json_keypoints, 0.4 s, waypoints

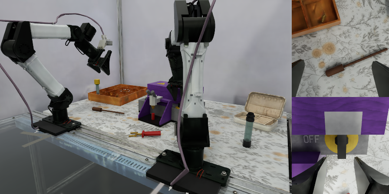R 310 -127 119, 42 -5 -90, -13 -99 0, 38. L 267 290 217, 74 -19 -65, -25 -97 0, 92. Camera -482 -471 350, 81 53 -26, 55 -84 -1
{"right": {"points": [259.7, -120.8, 227.6, 314.1, -98.6, 119.1, 306.8, -155.8, 119.0]}, "left": {"points": [178.1, 312.5, 294.8, 252.9, 235.7, 216.9, 280.5, 344.4, 217.0]}}

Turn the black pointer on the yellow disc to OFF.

{"right": {"points": [270.8, -124.6, 203.9, 324.5, -103.3, 95.0, 316.8, -159.6, 95.0]}, "left": {"points": [178.1, 312.5, 294.7, 252.8, 235.6, 216.9, 280.5, 344.3, 216.9]}}
